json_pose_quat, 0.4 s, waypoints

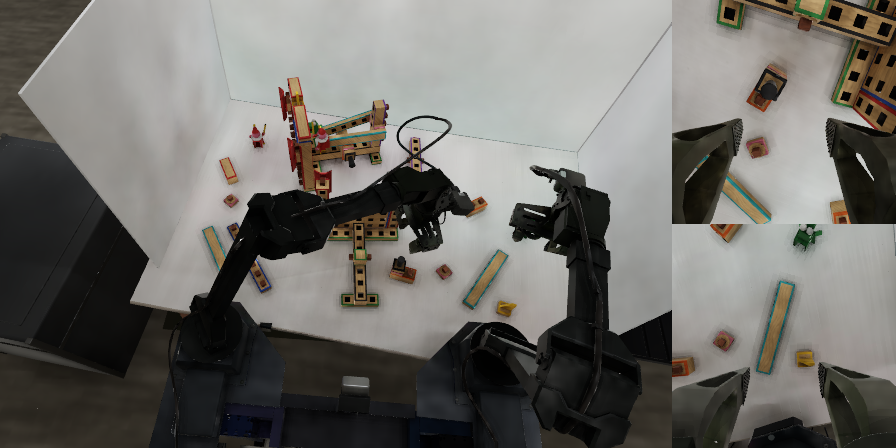R 217 -358 254, 18 -6 -98, -33 -94 0, 55. L 251 -112 173, -2 9 -100, 94 33 1, 62. Camera -197 31 996, 50 3 -87, 7 -100 1
{"right": {"position": [0.217, -0.358, 0.254], "rotation": [0.016, 0.981, -0.168, 0.097], "gripper": 0.055}, "left": {"position": [0.251, -0.112, 0.173], "rotation": [0.033, -0.576, -0.816, -0.029], "gripper": 0.062}}

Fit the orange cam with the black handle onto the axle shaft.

{"right": {"rotation": [0.016, 0.981, -0.168, 0.098]}, "left": {"position": [0.228, -0.157, 0.116], "rotation": [0.065, -0.752, -0.650, -0.088]}}
